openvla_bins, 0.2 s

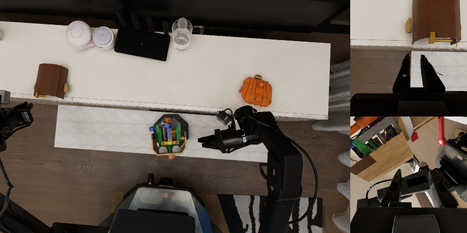R 98 92 749, -93 20 30, 36 43 83, 45. L -543 -43 805, 5 -56 83, 100 5 -2, 20. Camera 870, -1 -5 -100

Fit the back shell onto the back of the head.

128 128 128 128 128 128 121 127 127 131 128 128 128 53
